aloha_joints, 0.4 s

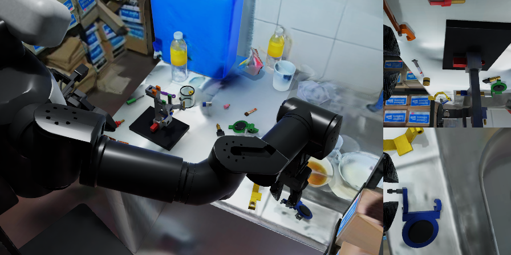R joints -74 -50 72 -58 -72 84 8, 467 -461 52, 0 0 -100, 11 -99 0, 24. L joints 26 41 0 -119 112 50 10, 280 77 80, 34 -84 -42, 9 -41 91, 19. Camera -143 -708 1068, 46 46 -76, 71 -70 0
[0.448, 0.716, 0.007, -2.069, 1.955, 0.867, 0.174, 0.21, -1.299, -0.879, 1.260, -1.004, -1.250, 1.459, 0.136, 0.26]

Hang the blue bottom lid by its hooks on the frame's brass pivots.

[0.448, 0.716, 0.007, -2.069, 1.955, 0.867, 0.174, 0.20, -1.359, -0.878, 1.407, -0.976, -1.340, 1.397, 0.140, 0.00]
